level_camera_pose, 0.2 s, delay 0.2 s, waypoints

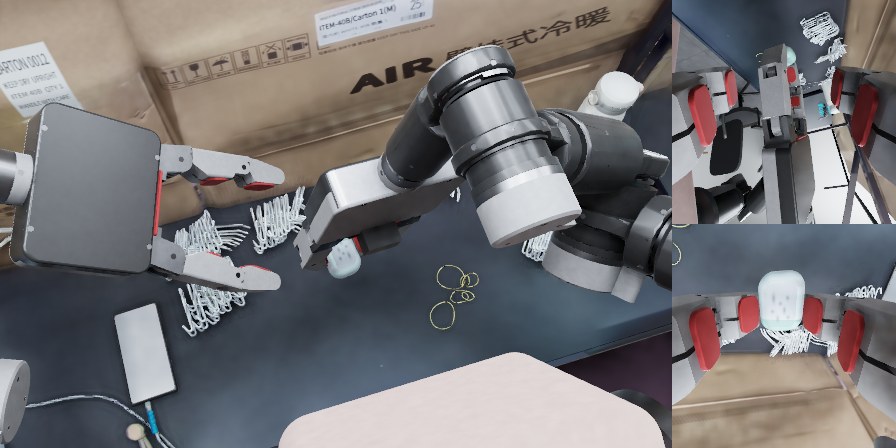R 4 735 283, -21 97 7, -92 -18 -34, 40. L -80 632 269, 73 68 11, 4 -20 98, 105. Camera 897, 0 92 40, 100 0 0
R501684321479597507408482466040 L480658317573568511504480598105

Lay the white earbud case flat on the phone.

R502681320478597510403480484040 L480658317573567511503480598106
